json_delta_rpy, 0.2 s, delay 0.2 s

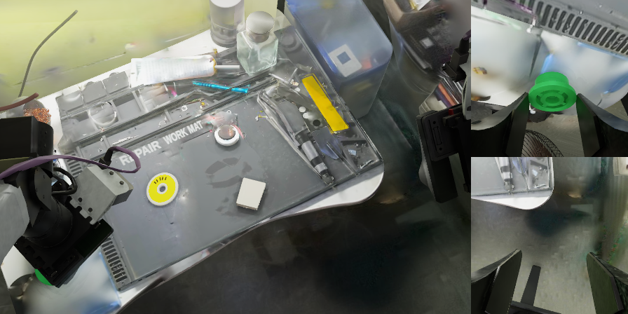R 285 -259 174, 55 15 -83, 26 -97 0, 75. L 254 266 29, 2 -6 -100, -77 -64 2, 54. Camera 53 35 806, 39 -4 -92, -11 -99 0

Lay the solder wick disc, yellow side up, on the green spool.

{"right": {"grip": 0.87}, "left": {"position": {"x": 0.7, "y": -0.4, "z": -0.3}, "rotation": {"roll": 0.0, "pitch": -0.2, "yaw": 0.0}, "grip": 0.88}}
